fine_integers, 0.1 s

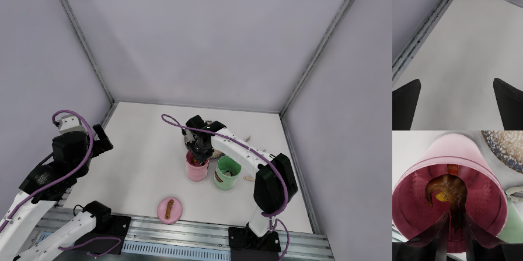R 271 -69 140, 23 19 -96, 66 -75 1, 18. L 226 337 297, 85 41 -32, 45 -89 7, 89. Camera -113 -68 834, 62 4 -78, 9 -100 2
27085,-6902,14035,-28147,-10697,-4292,1832,22551,33717,29710,-23137,-6206,-16860,8940

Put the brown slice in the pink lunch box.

27339,-6310,13125,-28062,-10835,-4228,0,22550,33731,29737,-23125,-6214,-16869,8940
